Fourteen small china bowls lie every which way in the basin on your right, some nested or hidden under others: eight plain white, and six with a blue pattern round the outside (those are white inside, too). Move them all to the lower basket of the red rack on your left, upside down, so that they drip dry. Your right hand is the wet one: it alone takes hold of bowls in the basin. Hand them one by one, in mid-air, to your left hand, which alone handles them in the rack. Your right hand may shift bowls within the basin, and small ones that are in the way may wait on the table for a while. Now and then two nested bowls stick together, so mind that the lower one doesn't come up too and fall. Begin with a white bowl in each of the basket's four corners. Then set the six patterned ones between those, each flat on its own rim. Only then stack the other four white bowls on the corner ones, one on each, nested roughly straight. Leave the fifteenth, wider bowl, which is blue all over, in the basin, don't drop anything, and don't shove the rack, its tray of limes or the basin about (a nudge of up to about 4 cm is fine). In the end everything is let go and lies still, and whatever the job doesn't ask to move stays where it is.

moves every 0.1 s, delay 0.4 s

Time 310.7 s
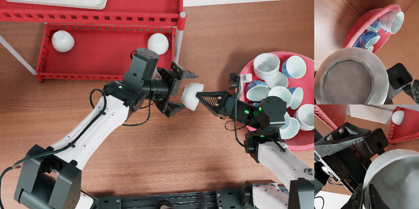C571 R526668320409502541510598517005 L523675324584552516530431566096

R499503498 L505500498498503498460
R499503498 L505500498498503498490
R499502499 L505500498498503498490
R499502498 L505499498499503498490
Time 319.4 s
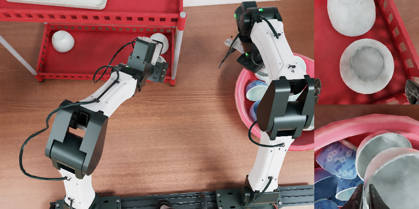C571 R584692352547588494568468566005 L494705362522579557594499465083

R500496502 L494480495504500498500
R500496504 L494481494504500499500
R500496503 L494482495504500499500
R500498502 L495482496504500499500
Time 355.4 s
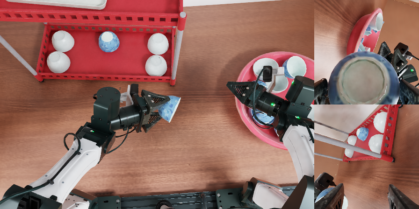C571 R556678332428534561550586512045 L503679314587533536520409535070

R596511518476516477500 L473524575525485534490
R595512516474513479500 L474549580518485541490
R595513513472511481500 L471551579517485544490
R587513511474508485500 L470540577518488547490
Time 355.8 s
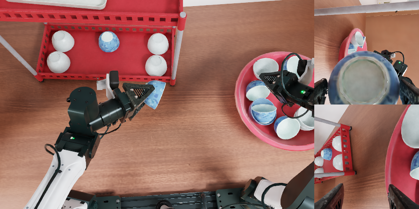C571 R583680338452560564564574478045 L493663322581524554527404502070

R579513508476506487500 L470536575517490549490
R561510504482503490500 L472536573514494551490
R549509502487502491500 L474537571511496553490
R525510501491501496500 L479533564508498550490
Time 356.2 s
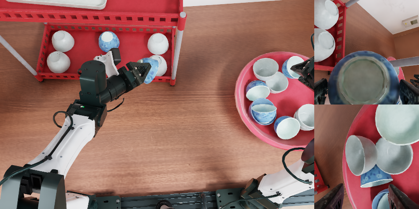C571 R610683344469583546568553450045 L487678347562541568561421492070

R507512502494501500500 L483527556506500546490
R501511501496501501500 L485520545504500538490
R502508500 L485515539503499531490
R502506500 L489508523502498521490
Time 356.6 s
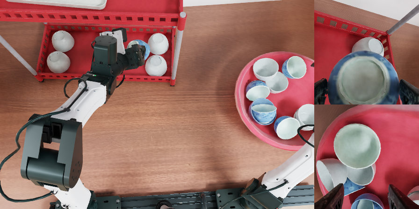C571 R626685347475592530569539439045 L480690369538555575588453489070

R502506500 L493503510502498513490
R502506500 L497500502501498507490
R502506500 L500500501501498505490
R502505500 L501500501501498503490
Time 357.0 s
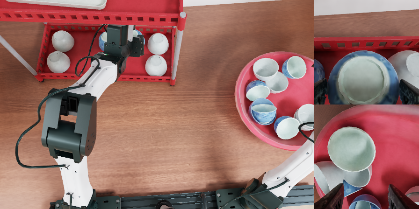C571 R628687347475593527568537437045 L476699386517563576598490486070

R502504500 L502501500500499503490
R502501500 L501501500
L500501500
hold
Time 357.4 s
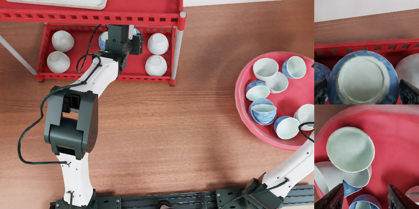C571 R628688347475593527568537436045 L474699389511563577599499487070

hold
hold
hold
hold
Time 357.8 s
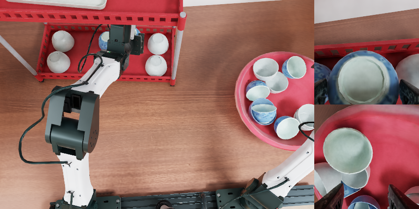C571 R628688347475593526568536436045 L474699389509563577599501487070

hold
R470503523497483486491 L501512502501500500490
R441506547493467472491 L500525505501501501490
R435509546493465471495 L499538501499501502490
R452512532494472475500 L497546494496501503490
R493517504495489486500 L498531495498501502490
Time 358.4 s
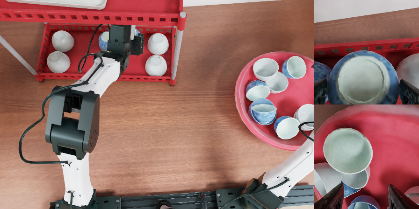C571 R628688347476594525569534436043 L474700389509563577599501487070

R519521489494500493500 L500517498500501501490
R518524487494503497500 L500508498
R512524491496502499500 L499507497
R507525494497501499500 L499507496
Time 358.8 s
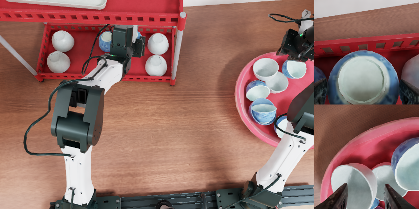C571 R603690363491598516593514465037 L474708391509562578599503486070

R505527494497502500500 L499507496
R510521495498502499500 L499507496
R515515497500503499500 L499507496
R515510496 L499508495
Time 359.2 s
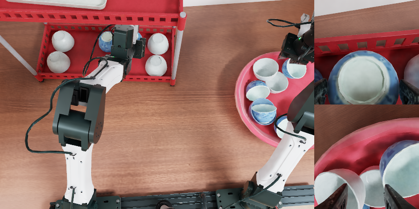C571 R607694362496599513593509464037 L475709392509561578599503486070

R512510493 L499508495
R508510492497501500500 L499507496
R505509493 L499503498
R505509493 L500502499
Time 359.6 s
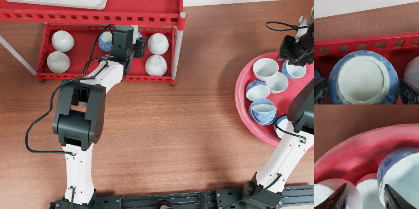C571 R608699363497599514593508464037 L475709392509561579599503486070

R505507493
R505506494
R504504496
R502502498
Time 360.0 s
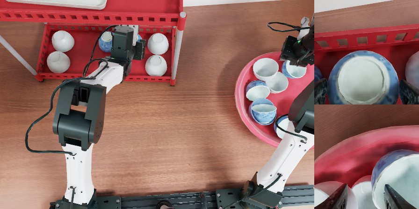C571 R610699363497599515592508463037 L474711391509562578599503486070

hold
hold
hold
R500500500501500500463 L500500499500500500514
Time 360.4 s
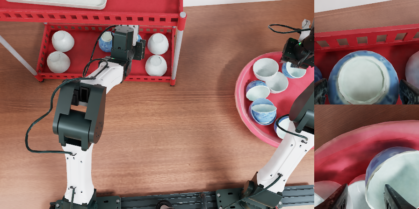C571 R611701361498599513592507462037 L474711391509562578599503486070

R500500500500500500463 L500500499500500500512
R499499500500500500487 L500499500500500500510
R500498500500500500495
R500497500500500500495
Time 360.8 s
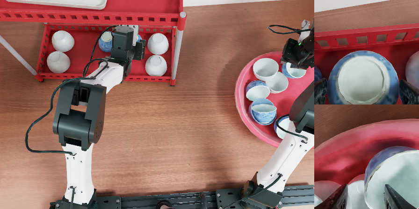C571 R611701361498599513592507462025 L474711391509562578599503486070

R500498500500500500495
R501480503502500500495 L500484495
R502462506504500499495 L500468490501500499500
R502466507504500499495 L500461484503499498500
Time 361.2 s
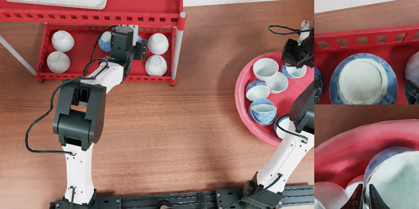C571 R611702361498599513592507462006 L474711391509561578599503486081

R503478507504500499495 L500453484506499498500
R501492502 L501456486506499497500
R500496501 L500466488504499498500
R500496502 L498477489503498498500
R500497501 L498483490
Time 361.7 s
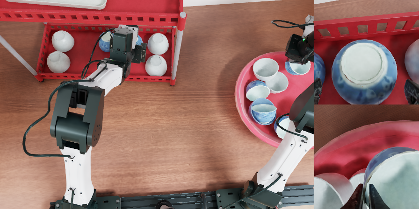C571 R611695361498599513592507462006 L474711387509565575599504485081

R500496501 L498484491502499499500
R500497500 L498481493503499499500
R500497501 L499478494504499499500
R500497500 L499478494504499499500
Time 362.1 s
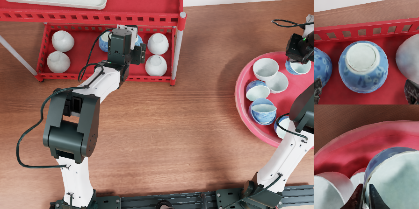C571 R611694361498599513592507462006 L474705382510564577599504485081

R500497500 L499479496504499499500
R500497500 L500479499505499499500
R500497500 L500478501505499499500
R500497501 L500477502505499499500
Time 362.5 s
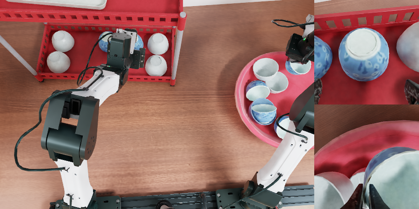C571 R611694361498599513592507462006 L473706379509565575599504485081

R500497501 L500477502505499499500
R500497501 L500477502505499499500
R500497501 L500480502504499499500
R500497501 L500489501503499499500
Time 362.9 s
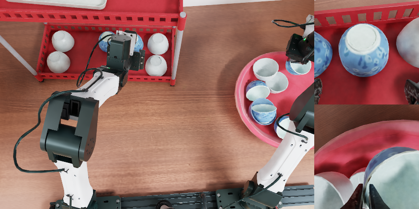C571 R611695361498599513592507462006 L473707378509566575599504485081

R500497501 L499497500
R500497500 L500502500
R500497501 L500502499
R500497500
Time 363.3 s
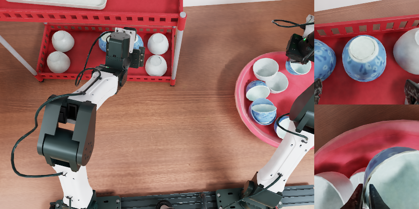C571 R611695361498599513592507462006 L473702378510563577599504485081

R500497500
R500497500
R500497500
R500497500
R500497500
R500497500
R500497500
R500498500
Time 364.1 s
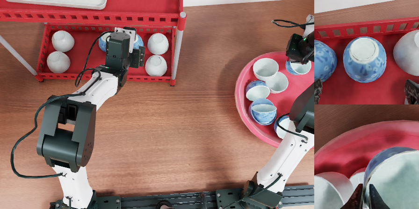C571 R611695361498599513592507462006 L473701378509562578599504486081

hold
hold
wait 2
R480472499512503506495 L518489477495501478500
R460443497525506513495 L536478453491503457500
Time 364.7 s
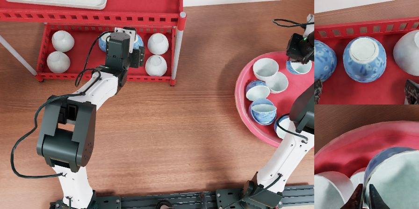C571 R611694361498599513592507462006 L473701378509562578599503486081

R440418494537507520495 L552464435485504440516
R429408495544505524495 L561456429479505432516
R424434488538500529495 L562459426471506432508
R420466483528494532495 L560464424464508435500
R416505473518489535495 L556468426459511442500
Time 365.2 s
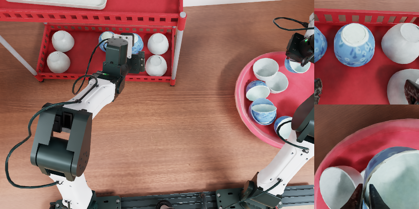C571 R606685360495595530591517462006 L477699369521563575598482487085

R414524464513486536495 L552469429457512448500
R411528456509482536495 L544472437459513458500
R411523454508479536495 L538475443461513465500
R413519454505476536495 L525483461472510477500
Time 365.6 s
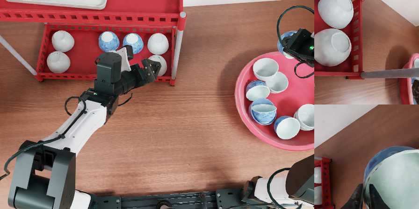C571 R587659357480566573584549479006 L494685346561552560566425497096

R416520452501473535495 L515490475481508486500
R420521451496470532495 L506496489490505493500
R423522451492468529495 L502500495496503497500
R433524457488470524495 L501500497498502498500
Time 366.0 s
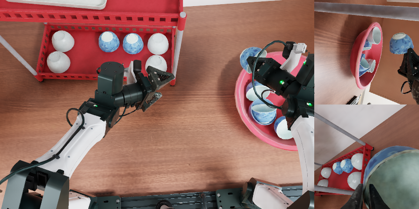C571 R562665345452538579568573507006 L507676328585538536532408523096

R442531464483473520495 L501501498
R456526478484480514495 L501501498
R464517489488485510495 L501501497
R478510496491491506495 L502505501498502500500
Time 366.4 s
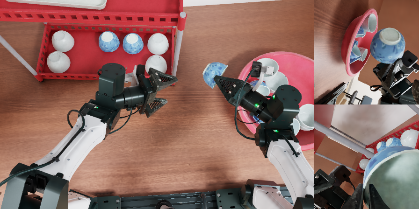C571 R540666332426512566543584533006 L509674325589535530526409532096

R488512499491495504495 L504509505498501501500
R494510501492497502495 L511507511500500501500
R494510501493498501495 L518504516501499500500
R494510500494498500495 L523505518
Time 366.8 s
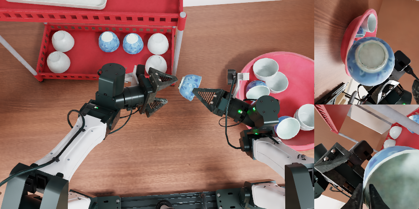C571 R523669324411500545519590538006 L509674325589535530525409532096

R494510501494498500495 L525506520
R496508501496498500495 L521506518
R498505502 L517507516
L508505510
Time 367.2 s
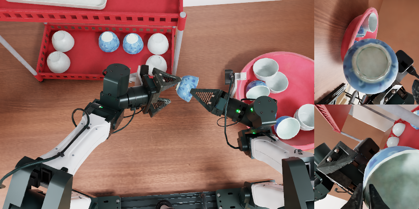C571 R522669324410499543517592537005 L511676326589535529525408531096

R499498501 L503504505500499501500
R499497501 L500504504
R499497501 L500504503
R500497501 L500504504500500502460
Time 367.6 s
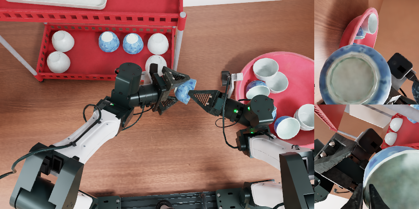C571 R521673324409502542516594531005 L518678328589535530525408531096

R500497501 L501504503500500502460
L502501503501501500460
R500502499 L502500503501501500460
R500502499 L502500503501501500460
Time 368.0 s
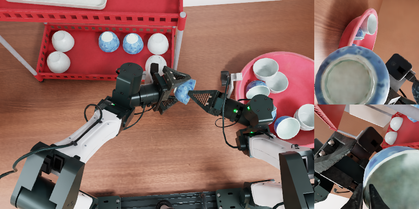C571 R521672324409501542516593532005 L518679328589535531525409532086

R500502499 L502500503501501500460
R500502499 L502500503
L502499503
L502499502
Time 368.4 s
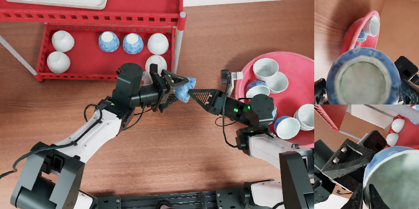C571 R521671324409500542516593533005 L518679329588536531526409532073

R499501498 L501498502
R499501498 L501498501
R499501498 L501498501
R499501497
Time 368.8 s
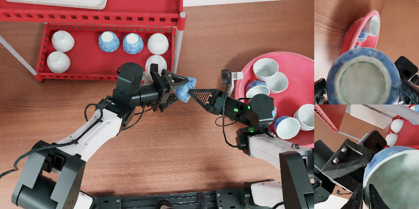C571 R521672324409501542516593533005 L518680329588536530526409533072

R499501497
R499501497
R499501497
R499501497
R499501497
R499501497
R499501497499499500522
R499501497499499500522
R500501499499500500515
R503501504500504500500 L497502500
R504500505500504500500 L497503500
R504501505500504500500 L497503500
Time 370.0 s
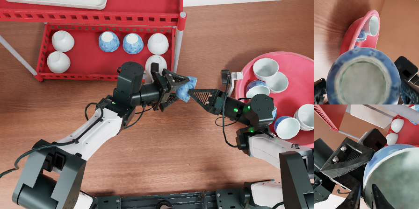C571 R520672323409501540515593533018 L519679329588535530526408530072

R520498503500507499500 L482502502502498502490
R536497501500510498500 L466501504506497504490
R548499502496518495500 L435512508518490517490
R549503503493523491500 L412521509528484529490
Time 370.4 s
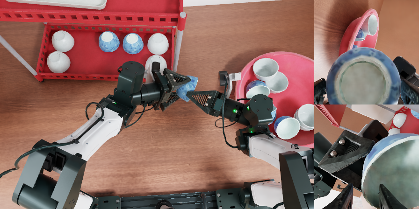C571 R520672322408501538515593533026 L519679329589535530527408529072

R544495505494524488520 L405522510533484539490
R542486512498524485520 L405522513533485545490
R543483516497524481510 L411521516528489548490
R546483518494523477500 L414520518523491549490
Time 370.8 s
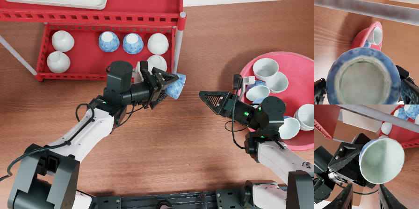C571 R531674322414509550520596518026 L507682332583540540532409525072

R551489516488523472500 L422517534514494545490
R557492516484522467500 L429514550508496540490
R562498517479518462500 L436513565503498535490
R567505517473515460500 L439512568500499532490
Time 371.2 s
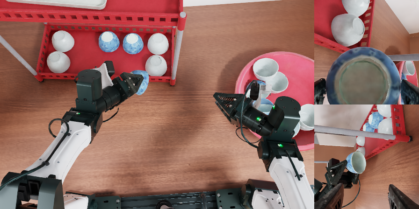C571 R543677321430532564534594490045 L478688339554552566565424508072

R568508517470509458500 L440513564497500530490
R567508515468505457500 L440513561495500530490
R564504514468498458500 L442511557494501528490
R561503514466493460500 L444510554494501527490
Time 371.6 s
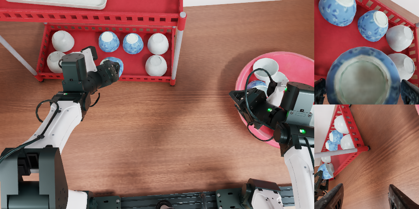C571 R557678321456568558552572455045 L456694356528564571588453508072

R558504512466488464500 L451508544495502523490
R556504512467485467500 L458507535495502519490
R548507507469486475500 L476504522496501512490
R539510504471488481500 L492501515499500507490
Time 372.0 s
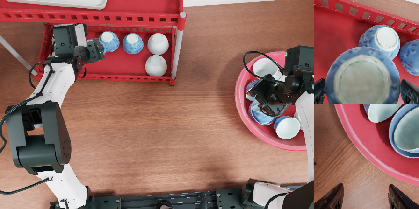C571 R574683322488597520568523431045 L439699377510575566597479510072

R526507504483492487500 L499500506499500504490
R517502506493494491500 L498501502
R511495507499496494500 L500502500
R507495507500497496500 L500504499
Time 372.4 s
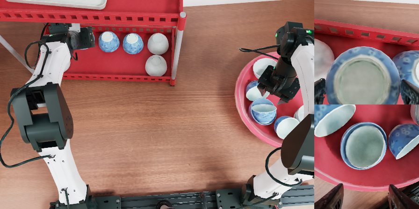C571 R587686323514597478577476441045 L429701389499578562600495508072

R506497506500497497500 L501504499
R505498505500498498500 L501504499
R504499504 L501503500
R502500502
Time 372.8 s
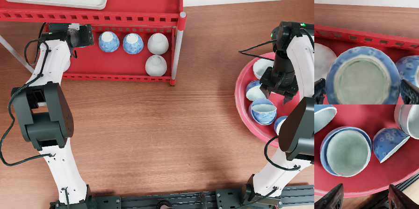C571 R591688322521593469577465447045 L428700390497578563600497509072

hold
hold
hold
hold
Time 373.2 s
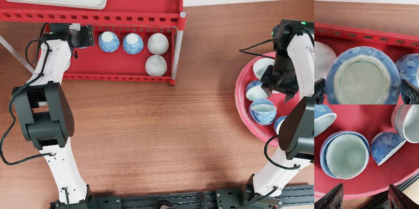C571 R592687324523593470577464448045 L429701390497579562600498508072

hold
R507507489512517508500 L501510504
R514514478524533516500 L502521509499501500490
R519516466536545522500 L503530508498501500490
R516510463543548524500 L503533505497501500490
R510510468547544523500 L503529498497500500490
R506513471548539522500 L501525495498500500490
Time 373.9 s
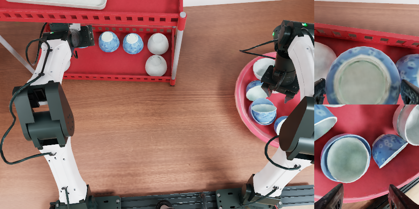C571 R594690323519595474575469442045 L429702390496579561600498508072

R499513479539528519500 L500516495
R492509487530517515500 L500516491
R488506500517507511500 L499509495498500499490
R487505505509502508500 L496502499500499500490
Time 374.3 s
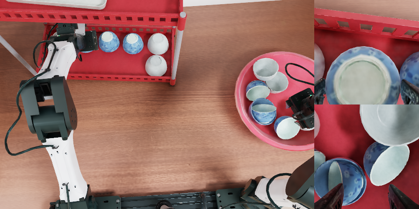C571 R607696311502598518537516408045 L430712392497581559600498508072

R487509509504499506500 L496501500
R486517508500498506500 L497502499
R486523507498498505500 L497502499500499500514
R490523505499500504500 L497502499500499500512
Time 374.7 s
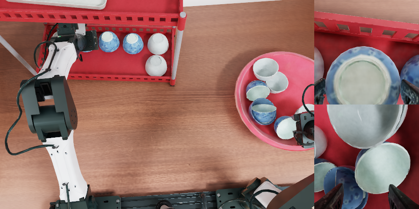C571 R608699307499590543515543411045 L430712392497580560600498508072

R493523504 L494492493500499501510
R493524503499502502500 L491482487499499502500
R492519500 L492475477
R492512497 L495467470
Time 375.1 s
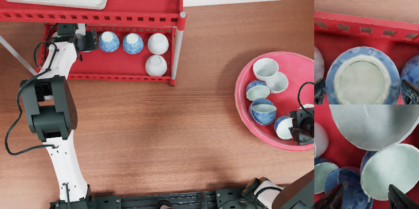C571 R606703310496590543516543411045 L430712392497580560600499508078

R498502501501500500500 L499465467503499499500
R502495505503498498500 L503470467503499498500
R502495505503498498460 L502482476
R502495505503498498460 L500491484
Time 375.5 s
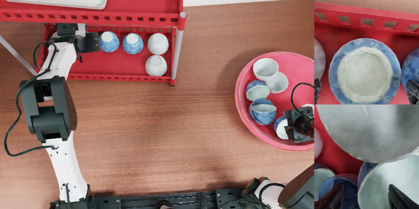C571 R606708312495590543516543411046 L429712389496582557600500507084

R501495505503498498477 L499495490
R500500499500500499494 L499495491
R499499500501499500495 L498493492
R500499500501499500495 L498492492
